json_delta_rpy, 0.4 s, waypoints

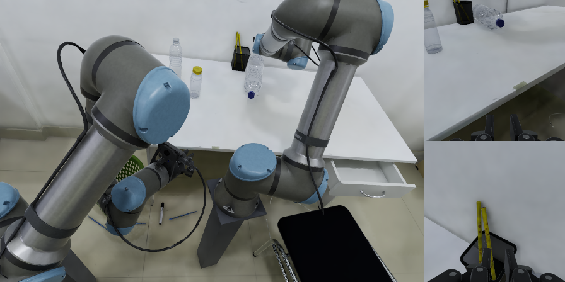R 672 -615 913, 78 26 -57, 29 -96 -5, 18. L 166 -174 774, 60 -69 -41, -76 -65 -3, 19. Camera -332 0 1478, 58 -29 -76, -28 -95 15

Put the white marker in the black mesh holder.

{"right": {"position": {"x": 0.1, "y": 0.2, "z": 0.1}}, "left": {"position": {"x": 40.7, "y": -42.6, "z": -123.8}, "rotation": {"roll": 1.9, "pitch": 7.0, "yaw": 6.9}, "grip": 0.21}}
